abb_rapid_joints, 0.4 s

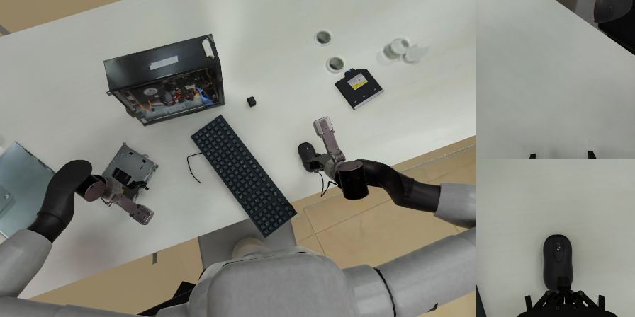R joints 90 81 -128 -133 109 18 -51, 315 -273 99, 44 -1 -90, 11 -99 7, 0. L joints -91 70 127 -96 3 -20 -53, 310 336 37, -11 -19 -98, -74 68 -4, 71. Camera 174 19 1006, 20 -4 -98, -20 -98 0
T_ROB_R: MoveAbsJ [90.5,81.2,-128.3,-133.4,109.2,17.9,-51.5], vmax, fine, tool0;
T_ROB_R: g_MoveTo 0.0;
T_ROB_L: MoveAbsJ [-90.7,70.1,126.7,-95.6,3.0,-20.2,-53.3], vmax, fine, tool0;
T_ROB_L: g_MoveTo 70.6;

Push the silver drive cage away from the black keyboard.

T_ROB_L: MoveAbsJ [-91.1,70.8,126.8,-92.7,6.6,-24.0,-51.1], vmax, fine, tool0;
